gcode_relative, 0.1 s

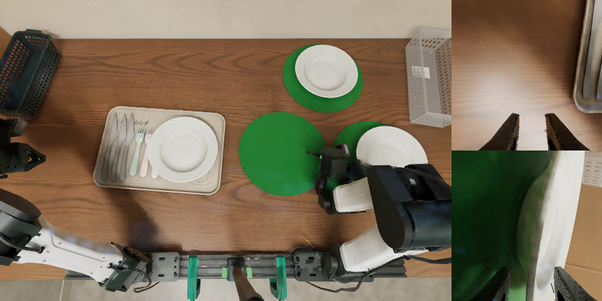R 260 -384 34, 37 -83 -41, 17 -38 91, 33. L 269 523 122, 27 -25 -93, 0 -97 26, 22. Camera 63 34 785, 33 -1 -95, 0 -100 1

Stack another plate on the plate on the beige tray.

T1 G91 G1 X0.0 Y0.0 Z0.0 A0.0 B0.2 C0.1 S31.3
T2 G91 G1 X0.0 Y0.0 Z0.0 A0.0 B0.0 C0.0 S21.1
